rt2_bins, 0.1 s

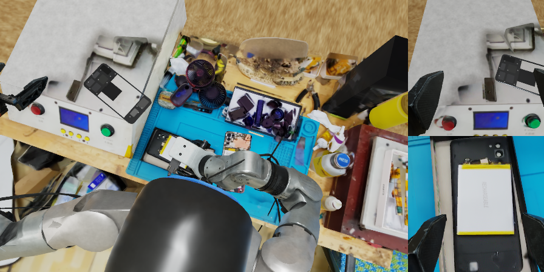R 143 79 39, 9 61 -79, 99 -15 0, 68. L 163 385 268, 85 0 -53, 0 -100 0, 82. Camera 88 7 702, 18 6 -98, 34 -94 0

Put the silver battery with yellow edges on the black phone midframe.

0 128 128 125 128 128 128 43 128 128 128 128 128 128 0
